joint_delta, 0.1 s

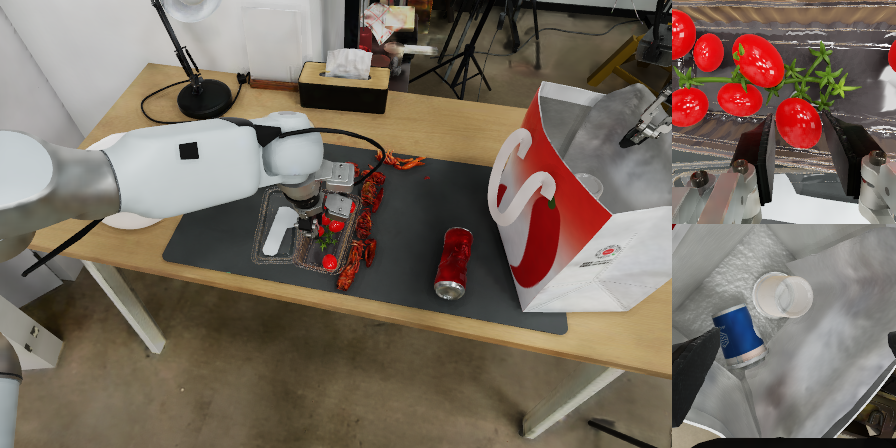R joints 70 68 -129 38 70 -26 -74, 702 -359 337, 33 4 -94, 81 -52 26, 98. L joints -42 -67 93 -70 -43 37 48, 634 121 32, 22 -4 -97, -97 -6 -22, 29. Camera 136 -28 753, 58 12 -80, 20 -98 0

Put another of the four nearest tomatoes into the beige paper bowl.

R500500500500500500500501 L504501501500501498495495
